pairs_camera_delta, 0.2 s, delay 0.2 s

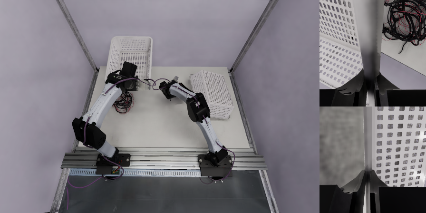R 224 -97 1065, 81 -28 52, 35 -49 -80, 8. L -196 -132 891, 0 -12 99, -2 99 12, 8. Camera 972, 0 -50 -87

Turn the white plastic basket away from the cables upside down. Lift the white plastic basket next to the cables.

R: position x=-7 y=+41 z=+58 rotation rx=-1.1 ry=-4.4 rz=+4.1 grip=-5 | L: position x=+0 y=+0 z=+0 grip=-8
